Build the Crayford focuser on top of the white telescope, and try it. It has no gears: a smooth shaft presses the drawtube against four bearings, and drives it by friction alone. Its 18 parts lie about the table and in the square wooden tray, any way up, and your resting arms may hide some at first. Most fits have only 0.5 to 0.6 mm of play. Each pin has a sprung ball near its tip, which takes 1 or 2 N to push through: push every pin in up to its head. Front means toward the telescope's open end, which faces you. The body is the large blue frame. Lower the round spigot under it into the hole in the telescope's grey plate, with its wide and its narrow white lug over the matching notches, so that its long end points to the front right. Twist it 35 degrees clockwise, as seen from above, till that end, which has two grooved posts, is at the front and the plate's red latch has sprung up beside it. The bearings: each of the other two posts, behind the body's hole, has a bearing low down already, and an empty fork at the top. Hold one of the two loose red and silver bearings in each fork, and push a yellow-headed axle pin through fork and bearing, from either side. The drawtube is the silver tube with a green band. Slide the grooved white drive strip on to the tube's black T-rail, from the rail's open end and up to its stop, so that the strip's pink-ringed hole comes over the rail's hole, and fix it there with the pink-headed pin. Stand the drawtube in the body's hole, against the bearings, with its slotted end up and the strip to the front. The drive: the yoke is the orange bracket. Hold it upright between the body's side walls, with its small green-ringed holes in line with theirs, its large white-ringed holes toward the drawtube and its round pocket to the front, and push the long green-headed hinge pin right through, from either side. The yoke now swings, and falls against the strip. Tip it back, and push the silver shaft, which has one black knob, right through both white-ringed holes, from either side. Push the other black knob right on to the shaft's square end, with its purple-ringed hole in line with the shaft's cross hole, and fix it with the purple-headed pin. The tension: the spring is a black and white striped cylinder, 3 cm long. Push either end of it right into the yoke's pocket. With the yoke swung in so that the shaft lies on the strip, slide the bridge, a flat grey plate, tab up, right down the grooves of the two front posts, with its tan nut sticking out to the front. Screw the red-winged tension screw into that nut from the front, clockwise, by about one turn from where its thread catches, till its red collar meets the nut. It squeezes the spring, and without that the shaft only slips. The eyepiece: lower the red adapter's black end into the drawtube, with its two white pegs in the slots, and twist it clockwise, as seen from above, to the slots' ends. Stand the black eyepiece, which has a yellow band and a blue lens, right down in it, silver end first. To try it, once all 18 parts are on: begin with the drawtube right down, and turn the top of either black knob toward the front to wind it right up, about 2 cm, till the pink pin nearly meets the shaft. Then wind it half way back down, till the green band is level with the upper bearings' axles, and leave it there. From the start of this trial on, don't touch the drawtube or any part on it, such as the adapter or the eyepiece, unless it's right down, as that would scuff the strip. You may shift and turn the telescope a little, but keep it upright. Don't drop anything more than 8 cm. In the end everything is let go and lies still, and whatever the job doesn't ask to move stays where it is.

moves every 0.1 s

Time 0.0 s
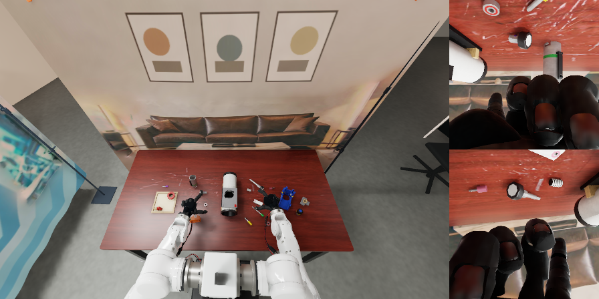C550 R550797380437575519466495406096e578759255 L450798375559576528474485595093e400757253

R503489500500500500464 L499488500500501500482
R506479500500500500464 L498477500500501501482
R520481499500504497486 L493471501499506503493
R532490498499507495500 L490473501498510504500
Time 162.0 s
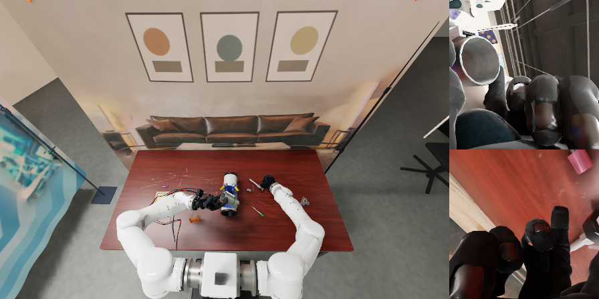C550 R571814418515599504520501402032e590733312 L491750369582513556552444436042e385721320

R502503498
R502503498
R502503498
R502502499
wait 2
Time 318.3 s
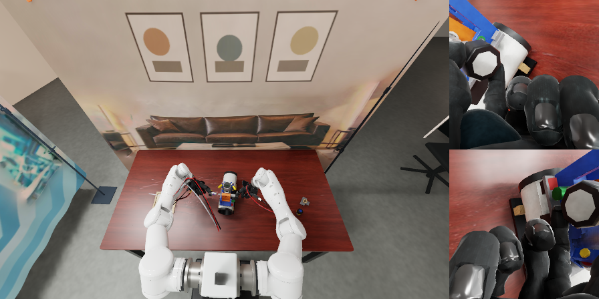C550 R511781384416502446501400495033e572741319 L468782389588499452502600501033e412735330

L502497501
L502498500
hold
hold
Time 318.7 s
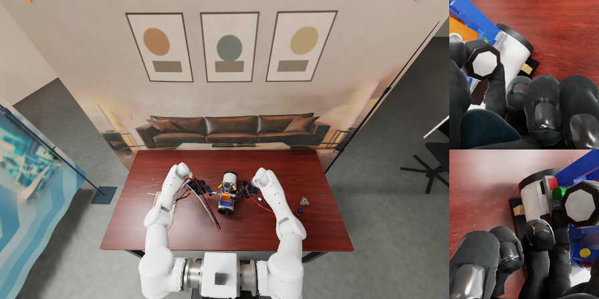C550 R511781384416502446501400495033e572741319 L469782389588498452503600501033e412735330

hold
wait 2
L501500500
L503500499
L504500499
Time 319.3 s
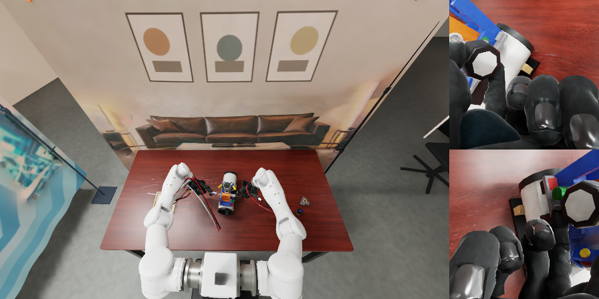C550 R511781384416502446501400495033e572741319 L469781389588498453503600501033e412735330

L505500498500499500500
L505501498e493497499
L504501498e494495500
L501502499
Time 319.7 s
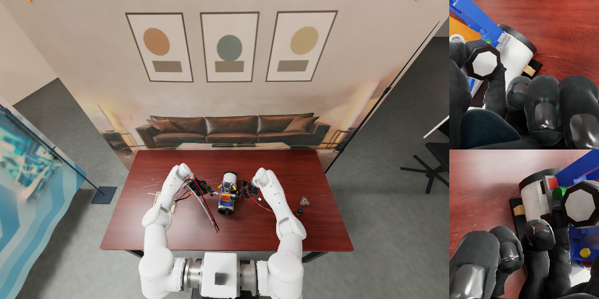C550 R511781384416502446501400495033e572741319 L471782388589498454503600501033e410734330

L503500500
L504500500
L505500499
L504500498
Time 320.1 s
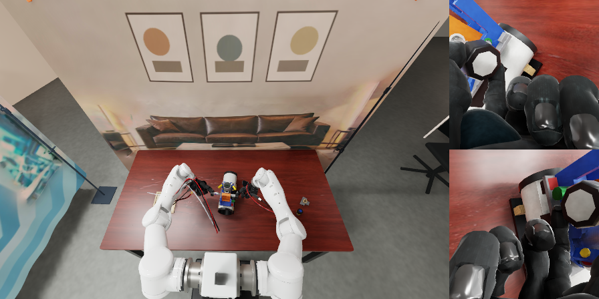C550 R511781384416502446501400495033e572741319 L472782389589499454502600501033e410734330

L504499499e498497501
L503500499e498496501
L499500500
hold
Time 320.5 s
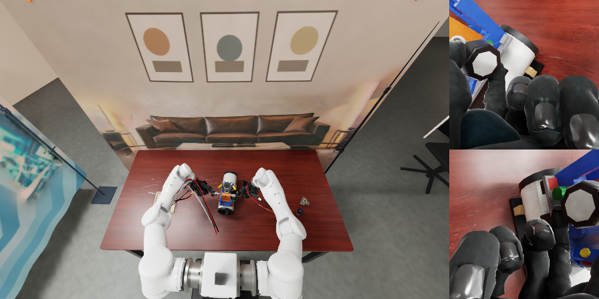C550 R511781384416502446501400495033e572741319 L473782388588498453502600501033e409733330

hold
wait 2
L503500500
L505500499
L508500499
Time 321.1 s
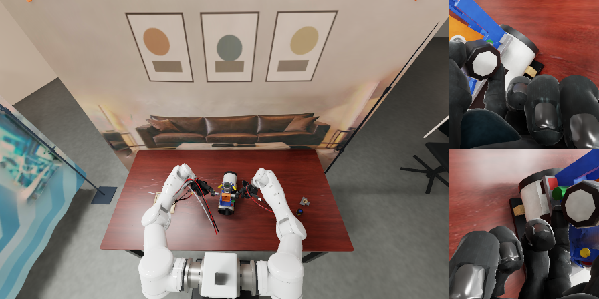C550 R511781384416502446501400495033e572741319 L473782388589499454502600501033e410733330

L509500499
L510500499500500499500
L510500498
L510500498e499497502
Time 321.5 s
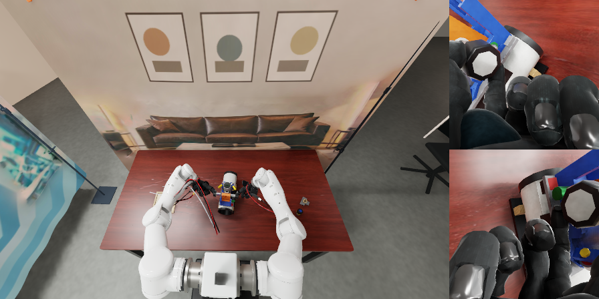C550 R511781384416502446501400495033e572741319 L476782388589498454503600501033e410734330

L509500498500500499500e498495502
L503500499
hold
hold
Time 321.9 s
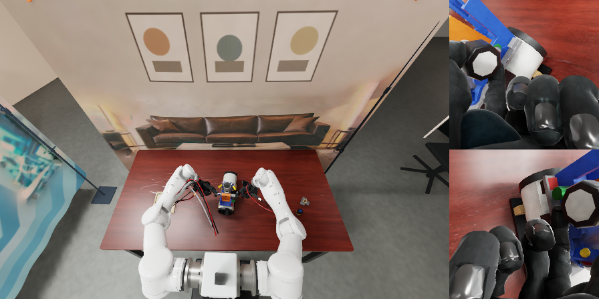C550 R511781384416502446501400495033e572741319 L478782387589497454503600501033e409733331

hold
hold
L501500500500500500520
L501500500500500500520
L501500500500500500511
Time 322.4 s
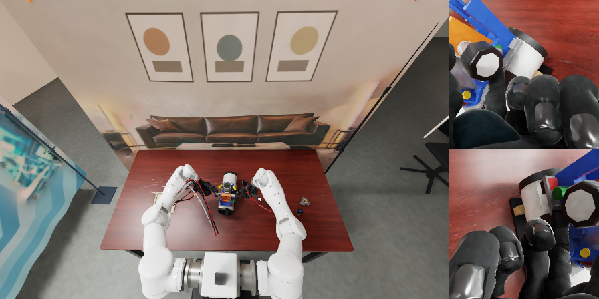C550 R511781384416502446501400495033e572741319 L478781387589497454504600501046e409733331

hold
hold
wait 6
L494501504
L489501508
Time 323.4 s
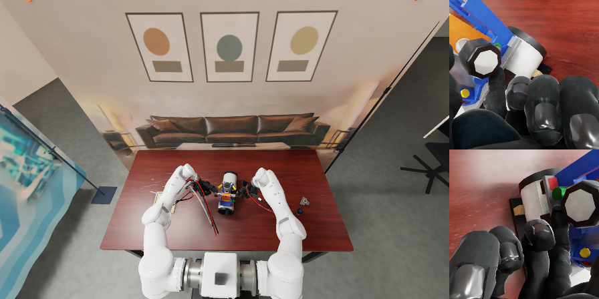C550 R511781384416502446501400495033e572741319 L477782388589497454503600501047e410732331

L484501514
L481500518
L477502518503500504500
L475503515506499508500
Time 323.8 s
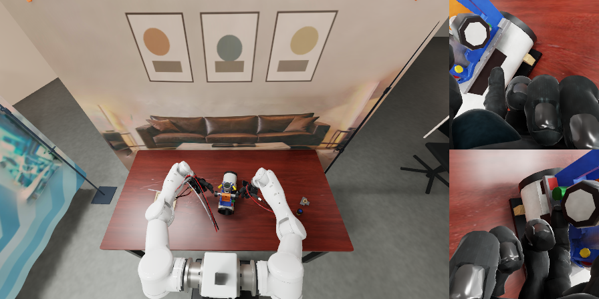C550 R511781384416502446501400495033e572741319 L469783394589502454500600504047e414728335

L475504512509500511500
L473506510511501514500
L474505509511502515500
L475505508511502515500
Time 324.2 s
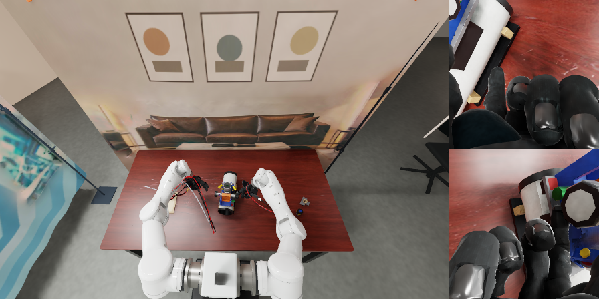C550 R511781384416502446501400495033e572741319 L459786399585526455481596519047e408726333

L475505508512502514500
L474506508512503514500e480491493
L473507507511504515500e483491494
L472507507511504516500
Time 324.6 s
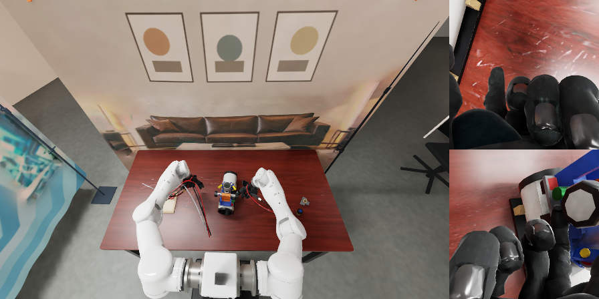C550 R511781384416502446501400495033e572741319 L449790402575550458463586536047e401723331

L475505508512505514500
L475506507511505514500
L475507507511506514500
L475507507511506514500
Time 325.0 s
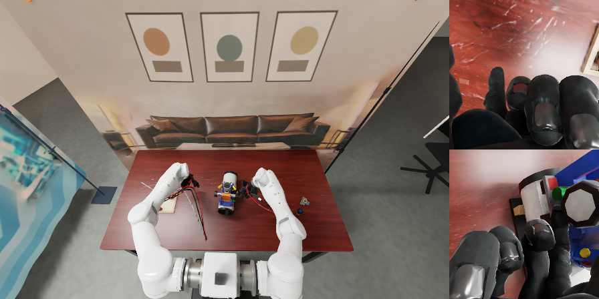C550 R511781384416502446501400495033e572741319 L440793406560571463451569553047e397722329

L475507506510507513500
L474508506510508513500
L474509506510509513500
L474510505510509513500
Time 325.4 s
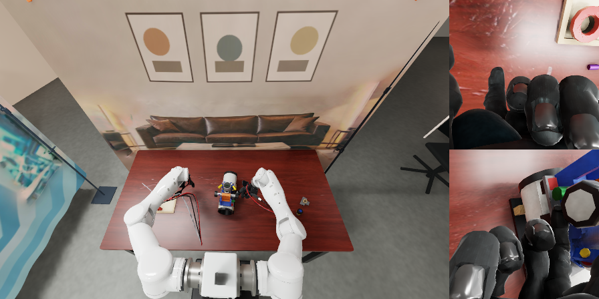C550 R511781384416502446501400495033e572741319 L430796410541586470446550568047e393722327

L474511504509509513500
L473511504508510513500
L473511505508511512500
L473511505508511512500
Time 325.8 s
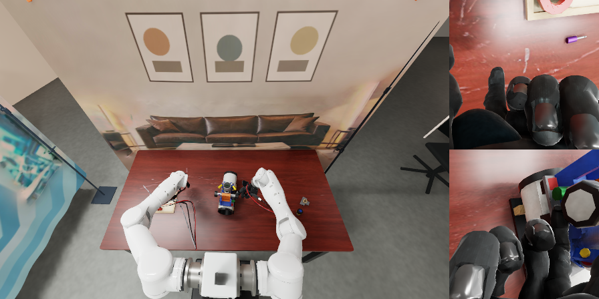C550 R511781384416502446501400495033e572741319 L420799414521595478451530582047e390722324

L472512504507511512500
L472513504506512512500
L471513505506513511500
L470513505505513511500
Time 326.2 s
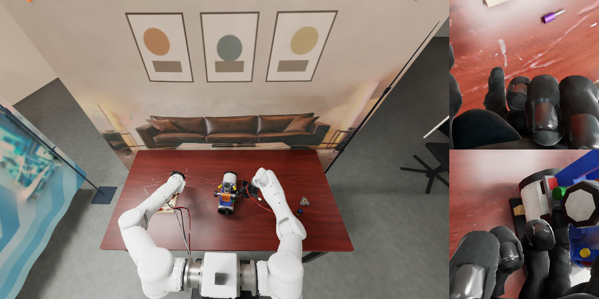C550 R511781384416502446501400495033e572741319 L410804417502599487464513592047e387722321

L468514504504513511500
L468514504504514511500e495506491
L468514504503514510500e496507492
L470515503502513508500
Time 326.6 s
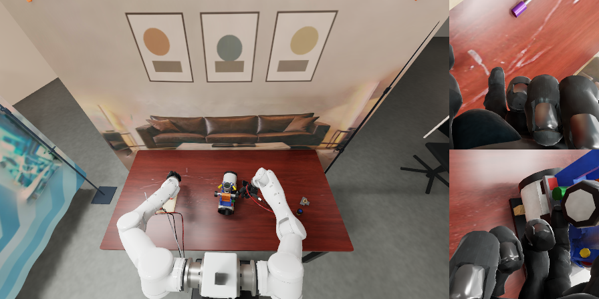C550 R511781384416502446501400495033e572741319 L399808421485599495483503599047e386724319

L479510502501508505500
L481509501500507505500
L483508503501508505500
L483509502500507505500
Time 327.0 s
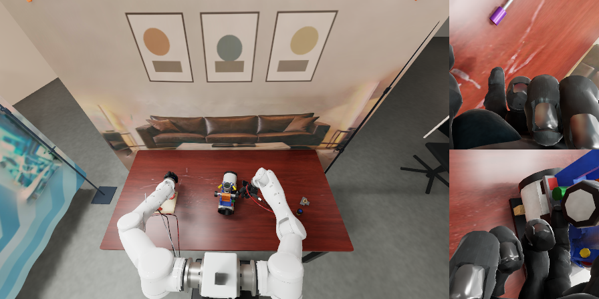C550 R511781384416502446501400495033e572741319 L392811422478597499495500600047e386725319

L489507501500505503500
L492506501500503501500
L493506500500502501500
L493506500499502501500
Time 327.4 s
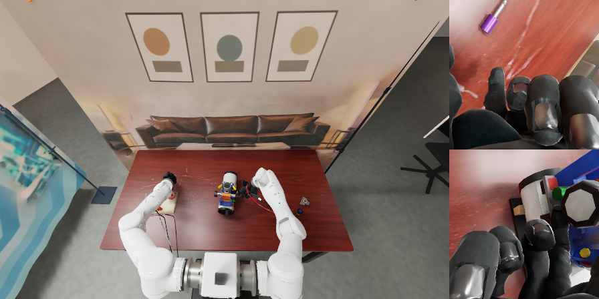C550 R511781384416502446501400495033e572741319 L388813423475597500500499600047e387725319

L494506500
L494505501500502501500
L494506501
L496505499
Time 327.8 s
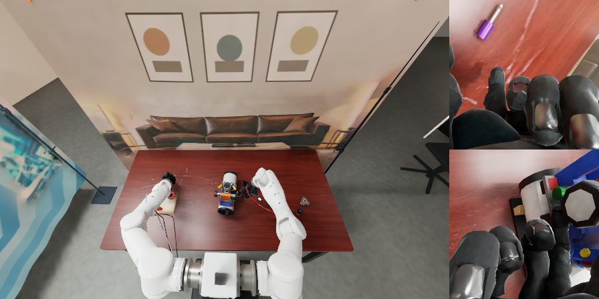C550 R511781384416502446501400495033e572741319 L386815424475597501502499600047e388726319

L498503499
hold
hold
hold
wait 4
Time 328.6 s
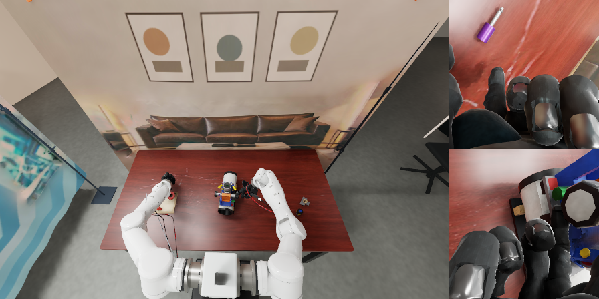C550 R511781384416502446501400495033e572741319 L386816424474597501502500600047e388727320

L498504501500499500474
L496508503500497500474
L496511503500495501489
L497510504500495500500
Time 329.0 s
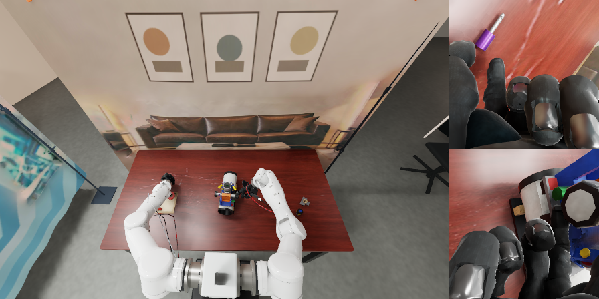C550 R511781384416502446501400495033e572741319 L384819424474596500497500600021e391728321

L499506503
L498504502
L498505501
L498506500
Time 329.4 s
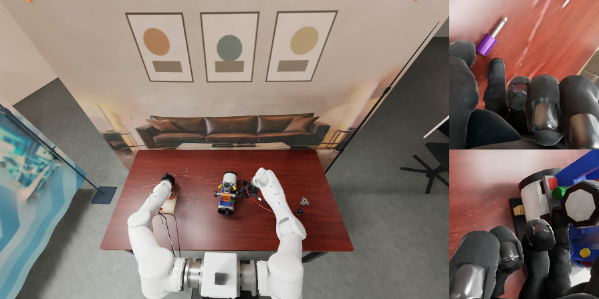C550 R511781384416502446501400495033e572741319 L383821425474597499496500600021e393730322

L499506500
L499506500
L498505501
L499503501
